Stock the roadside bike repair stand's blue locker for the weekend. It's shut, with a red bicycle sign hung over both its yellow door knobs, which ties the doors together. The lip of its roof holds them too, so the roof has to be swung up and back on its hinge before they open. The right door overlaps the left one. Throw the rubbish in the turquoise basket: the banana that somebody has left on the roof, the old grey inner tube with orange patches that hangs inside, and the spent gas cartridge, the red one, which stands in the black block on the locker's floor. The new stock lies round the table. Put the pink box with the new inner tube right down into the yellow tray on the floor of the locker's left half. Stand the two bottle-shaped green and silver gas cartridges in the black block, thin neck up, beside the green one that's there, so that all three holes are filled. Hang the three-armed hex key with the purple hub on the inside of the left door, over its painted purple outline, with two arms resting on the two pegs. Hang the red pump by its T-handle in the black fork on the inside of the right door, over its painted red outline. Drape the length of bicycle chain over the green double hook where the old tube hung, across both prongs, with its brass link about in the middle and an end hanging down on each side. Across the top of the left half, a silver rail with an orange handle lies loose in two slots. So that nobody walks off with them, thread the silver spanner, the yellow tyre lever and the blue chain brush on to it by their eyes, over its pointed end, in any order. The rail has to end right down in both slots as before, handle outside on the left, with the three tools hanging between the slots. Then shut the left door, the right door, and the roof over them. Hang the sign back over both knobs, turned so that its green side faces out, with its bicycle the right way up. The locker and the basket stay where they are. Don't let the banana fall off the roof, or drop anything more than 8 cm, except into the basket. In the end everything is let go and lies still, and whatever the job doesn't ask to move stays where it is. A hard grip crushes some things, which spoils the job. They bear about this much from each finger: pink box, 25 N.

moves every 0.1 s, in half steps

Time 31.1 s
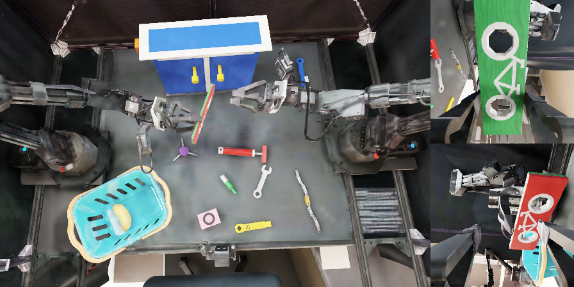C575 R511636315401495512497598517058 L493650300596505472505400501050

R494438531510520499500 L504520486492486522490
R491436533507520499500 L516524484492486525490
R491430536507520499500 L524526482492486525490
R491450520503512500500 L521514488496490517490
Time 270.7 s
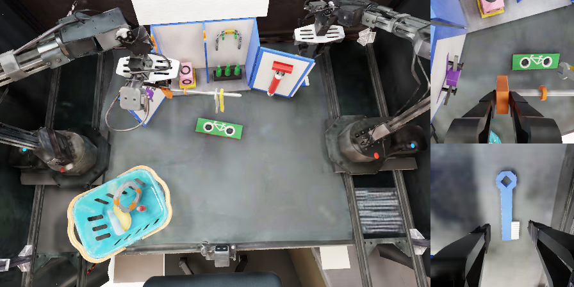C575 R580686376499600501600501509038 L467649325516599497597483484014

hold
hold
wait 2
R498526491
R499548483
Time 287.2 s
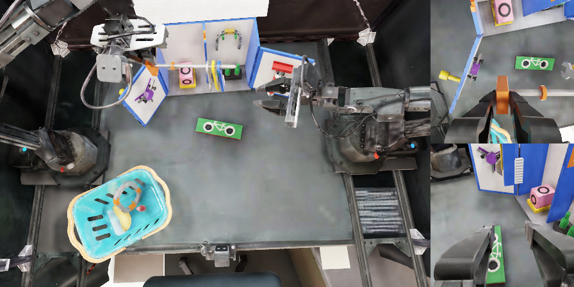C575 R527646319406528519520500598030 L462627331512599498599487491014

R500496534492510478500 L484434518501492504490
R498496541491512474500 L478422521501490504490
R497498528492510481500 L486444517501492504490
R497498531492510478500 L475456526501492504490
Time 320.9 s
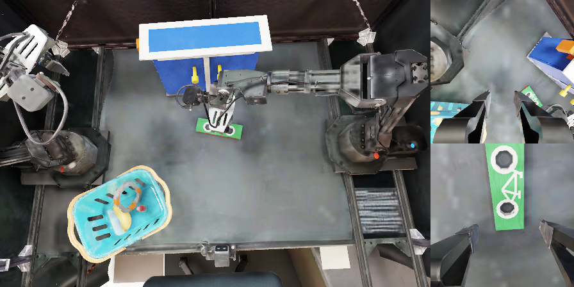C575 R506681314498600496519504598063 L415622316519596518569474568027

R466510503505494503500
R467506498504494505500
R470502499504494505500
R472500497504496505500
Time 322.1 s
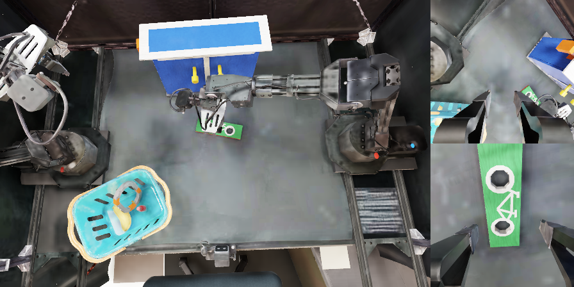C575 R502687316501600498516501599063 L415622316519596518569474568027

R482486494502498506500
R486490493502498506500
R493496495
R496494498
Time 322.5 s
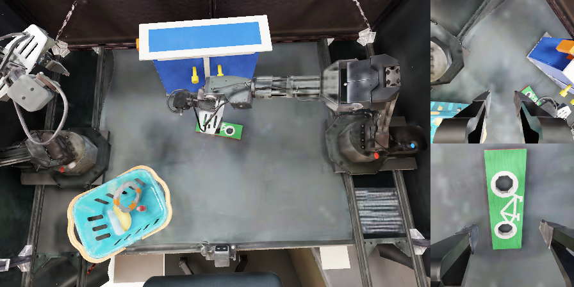C575 R500686315499600499515501599063 L415622316519596518569474568027

hold
R498496501
hold
hold
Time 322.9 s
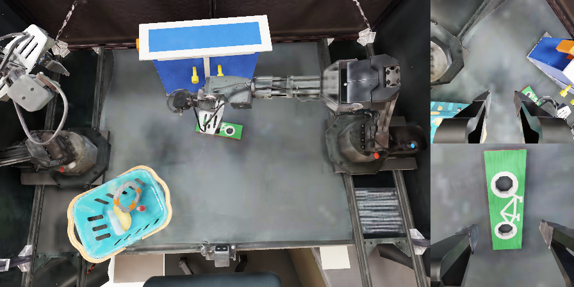C575 R499686315499600499515501599063 L415622316519596518569474568027

R498496501
hold
R498496501
hold
hold
hold
R500496500
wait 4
R512528498
R522548498
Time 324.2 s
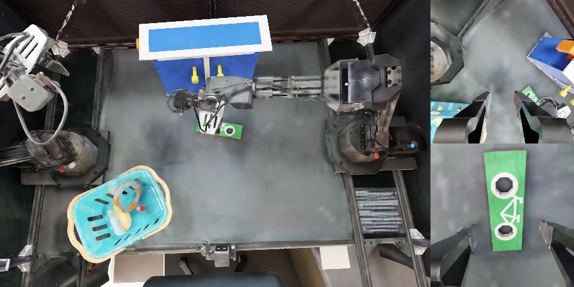C575 R500688315498600500515501599063 L415622316519596518569474568027

R523558496
R519540497
R514536498
R512538498
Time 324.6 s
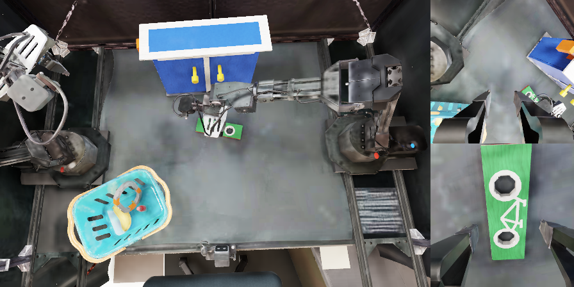C575 R502694314497600500515501599063 L415622316519596518569474568027

R510538499
R512538498
R512540498
R513542497499500493500
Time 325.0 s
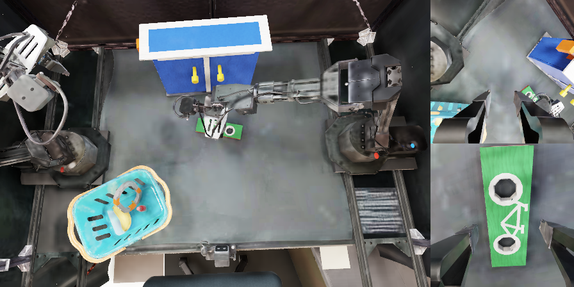C575 R502696314495600500515501599063 L415622316519596518569474568027

R512542498499500493500
R513542497499500493500
R513540497499500493500
R513534497498500494500
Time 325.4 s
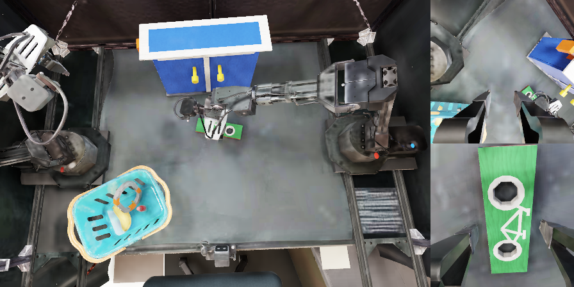C575 R502699314496600500515501599063 L415622316519596518569474568027

R513530497498500494500
R512524498499500493500
R513524500499500493500
R513524500501500494500
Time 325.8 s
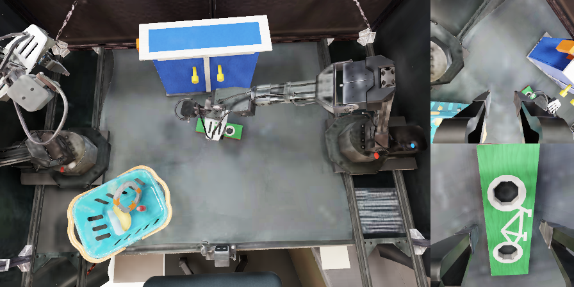C575 R503701314497600500515501599063 L415622316519596518569474568027

R508516501
R504510499
R503506500
hold
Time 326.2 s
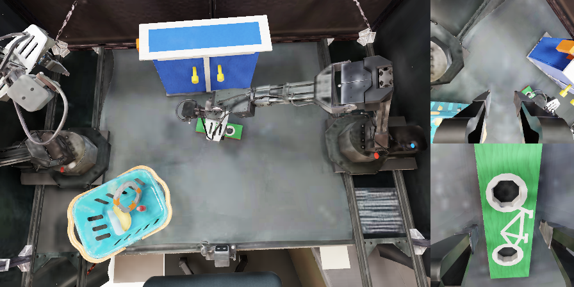C575 R503702314498600500515501599063 L415622316519596518569474568027

hold
R502500499499500498474
R499500498500500500474
R499500498500500500486
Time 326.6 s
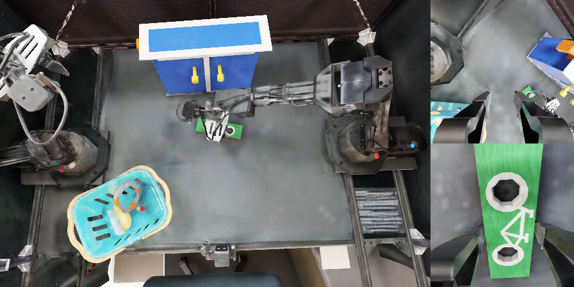C575 R504703314499600500515501599050 L415622316519596518569474568027

R500500500500500500489
R499498498500500500489
R499500498500500500489
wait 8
R498476501
R497452500
R493432501
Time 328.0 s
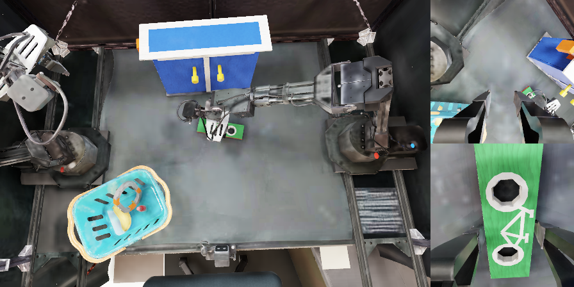C575 R505701314502600499515501599050 L415622316519596518569474568027

R490418503501500507490
R488420505515498508490
R490434506531496506490
R488440505541492505490
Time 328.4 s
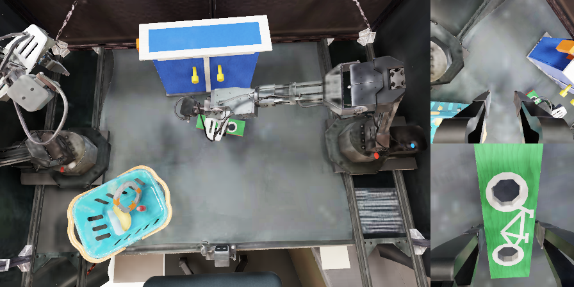C575 R505692314502599510514490598050 L415622316519596518569474568027

R487440503544492505490
R487440506544492505490
R486442509544492505490
R485440510544494505490
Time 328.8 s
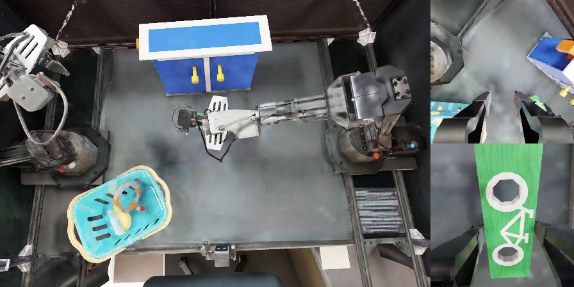C575 R504686314501594535509465593050 L415622316519596518569474568027

R485440510544494505490
R484442508545494504490
R485448507544494503490
R486454509544494500490
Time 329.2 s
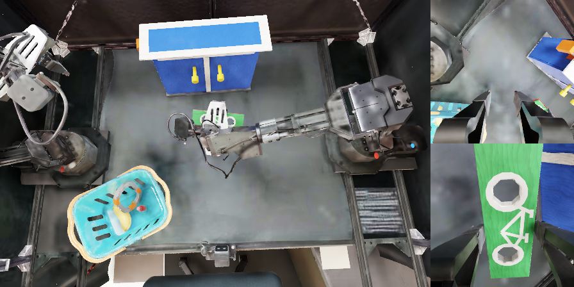C575 R502678314499582558506442581050 L415622316519596518569474568027

R486454509544494503490
R485454510544494503490
R485456510545494501490
R483454511545496501490
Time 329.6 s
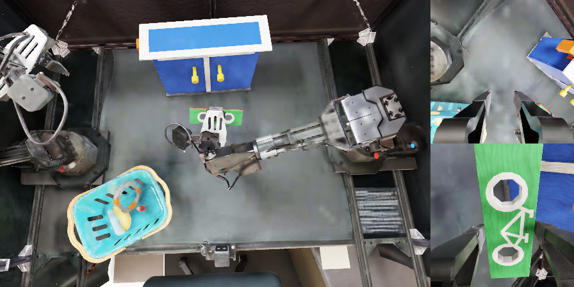C575 R501673314497567575502425567050 L415622316519596518569474568027

R483456514545496501490
R484456518544494503490
R484456521544494503490
R484458524544494503490
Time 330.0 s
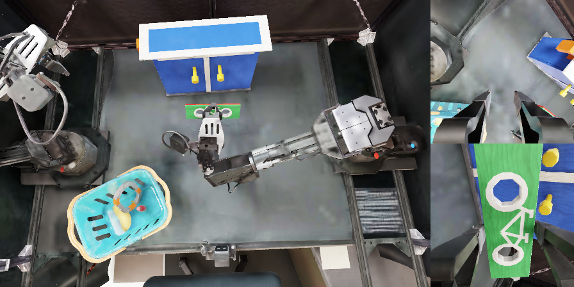C575 R498666317494543590499410543050 L415622316519596518569474568027

R488464526545496501490
R488468533545496501490
R491472539547496500490
R495480541547494500490
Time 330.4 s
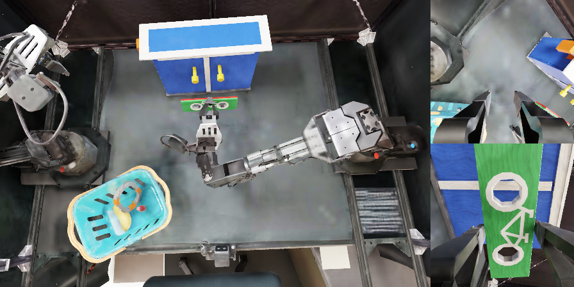C575 R496662321491518598497402518050 L415622316519596518569474568027

R497486544547494500490
R500488552531498500490
R500490552516502500490
R501490551507502502490
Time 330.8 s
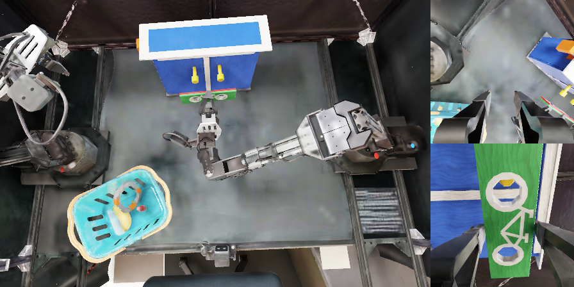C575 R495661327488503599497400503050 L415622316519596518569474568027

R503494534
R502494530
R502492527
R503490529
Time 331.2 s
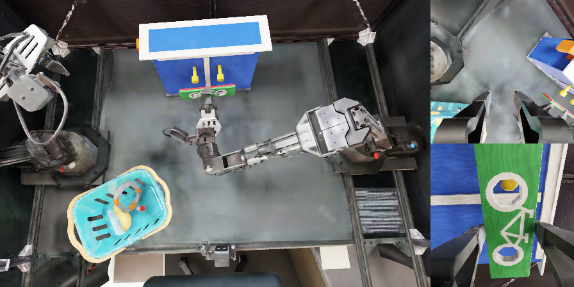C575 R494661330488502599496400502050 L415622316519596518569474568027

R504490533
R503490534
R504488533
R506486526
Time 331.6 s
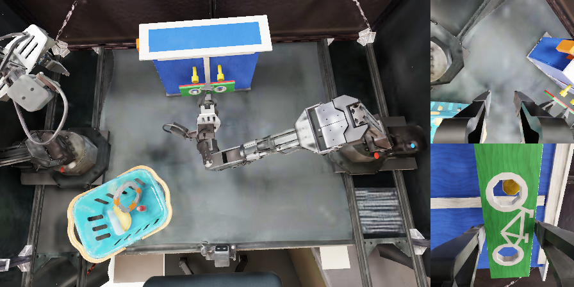C575 R494662333488502599496400502050 L415622316519596518569474568027

R505486519
R504486515
R504486515
R503486513
R506486513
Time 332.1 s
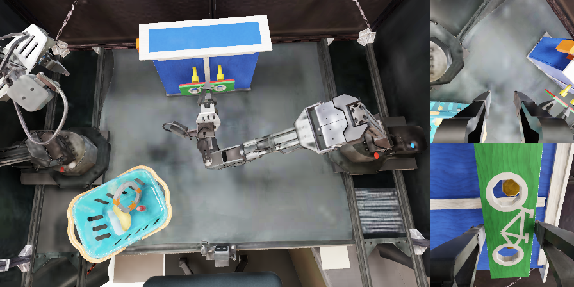C575 R494662334488502599496400502050 L415622316519596518569474568027

R505488512
R505488509
R503488503
R501492502
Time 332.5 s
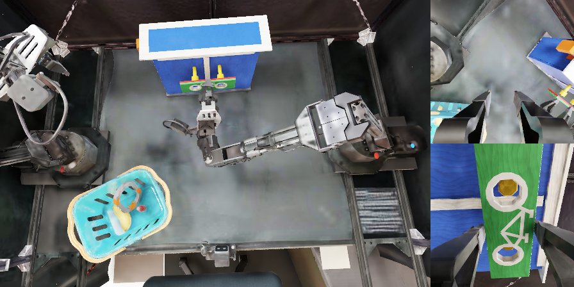C575 R495661335489501599497400501050 L415622316519596518569474568027

R502496499
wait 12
R499500506
R498500507500498500490
R498500507
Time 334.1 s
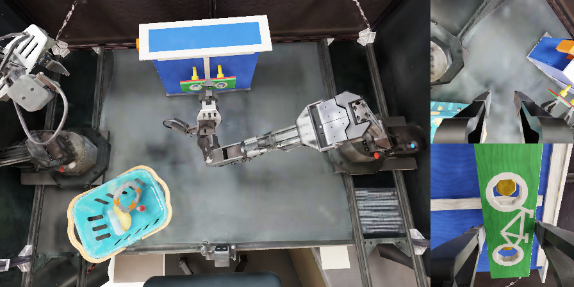C575 R495660336488501599497400501050 L415622316519596518569474568027

R497498505
R498498504
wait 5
R498498507
R499500511
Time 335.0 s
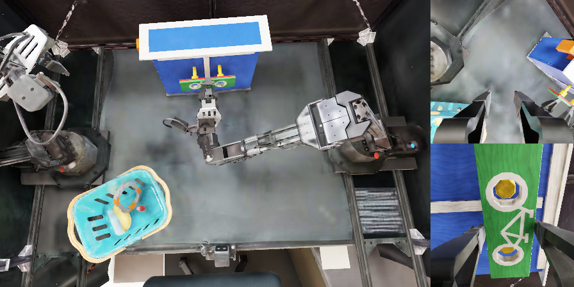C575 R494660337488501599497400501050 L415622316519596518569474568027

R500502513
R499502514
R499500514
R499500511
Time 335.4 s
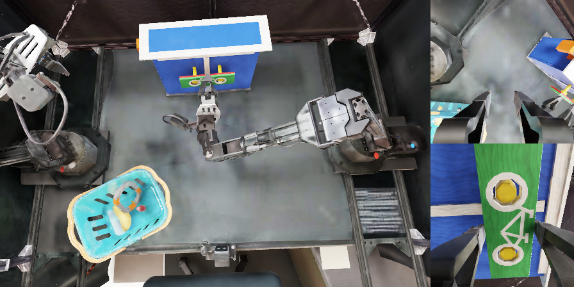C575 R494660339488501599497400501050 L415622316519596518569474568027

R500502513
R499502514
R500502513
R500500516
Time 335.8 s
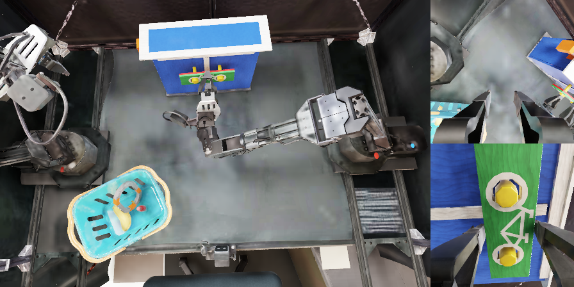C575 R494660342488501599497400501050 L415622316519596518569474568027

R499500514
R499500511
R500502513
R497500513
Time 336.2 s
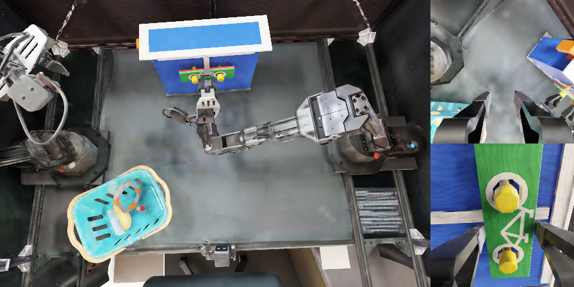C575 R494660344488501599497400501050 L415622316519596518569474568027

R497502513
R499502508
hold
hold
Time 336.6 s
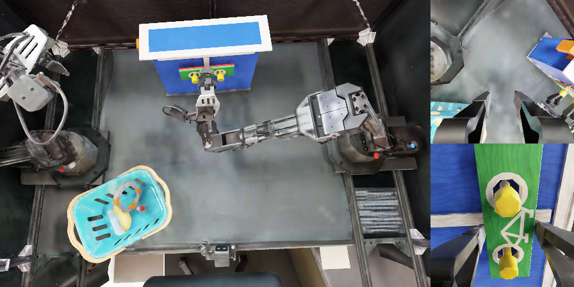C575 R494660346488501599497400501050 L415622316519596518569474568027

hold
R500508497
R500514500
R500516500
R500516497
R500516497
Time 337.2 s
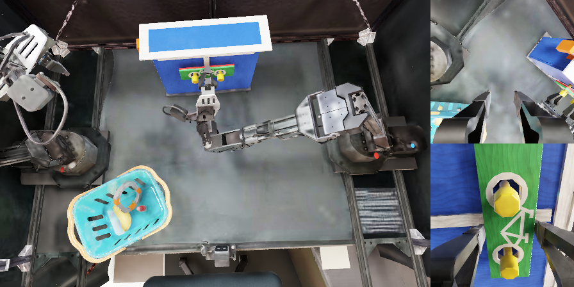C575 R494660346488501599499400501050 L415622316519596518569474568027

R499514498
R499514498
R499512498
R500512500
R499514498
R500510500
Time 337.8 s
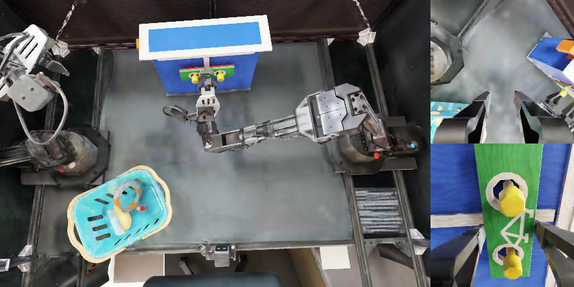C575 R494661346488501599498400501050 L415622316519596518569474568027

R500506500
hold
hold
hold
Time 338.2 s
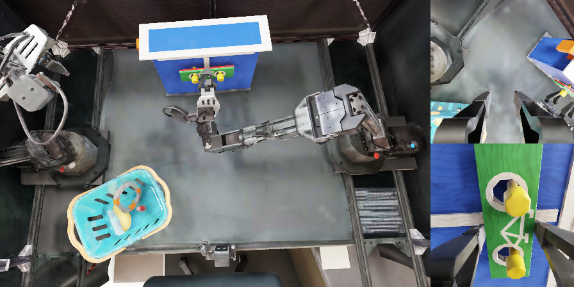C575 R494662346488501599497400501050 L415622316519596518569474568027

hold
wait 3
R500500500499500498514
R500500500499500498512
R500500500500498500508
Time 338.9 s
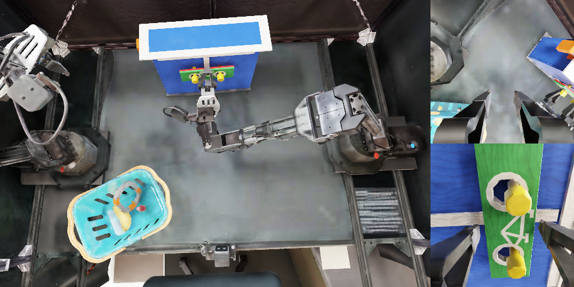C575 R494662346488501599497400501061 L415622316519596518569474568027

hold
hold
hold
R503496472
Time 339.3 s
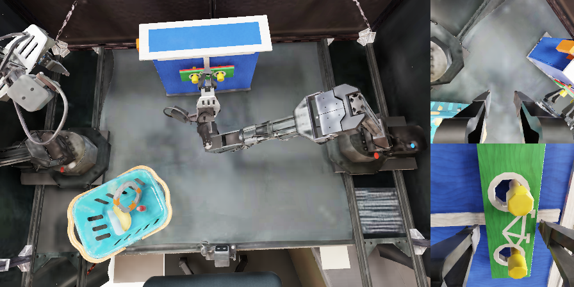C575 R494662345488501599497400501061 L415622316519596518569474568027

R505496441
R503494441
R500496435
R504496439
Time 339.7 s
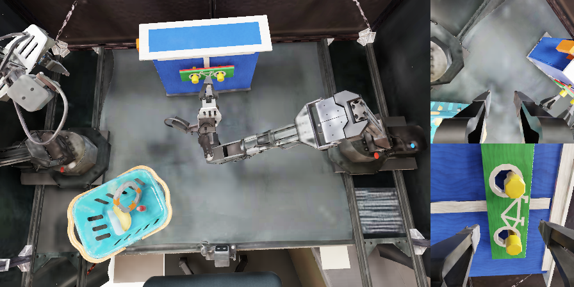C575 R495662337488501599497400501061 L415622316519596518569474568027

R505494444
R499496459
R499498464
R499500467
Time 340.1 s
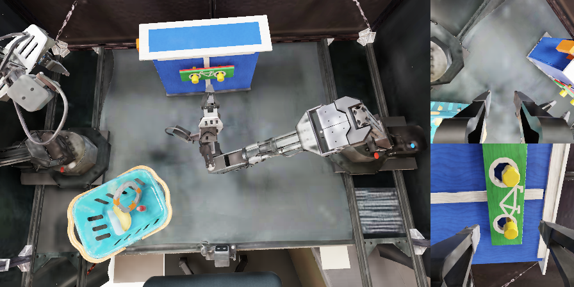C575 R496662330488501599497400501061 L415622316519596518569474568027

R497500466
R497500469
R497500471
R497502474
